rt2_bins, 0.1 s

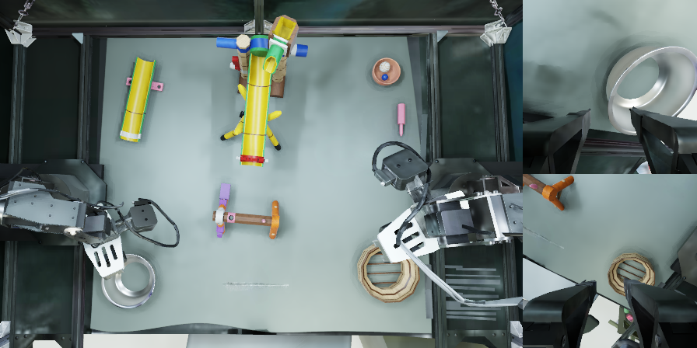R -57 -227 263, -16 13 -98, 41 -90 -18, 27. L -115 322 72, -41 4 -91, -82 -47 34, 34. Camera 3 -2 854, 7 0 -100, 0 -100 0

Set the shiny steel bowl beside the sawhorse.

0 128 128 128 128 128 128 139 127 128 125 128 128 128 115
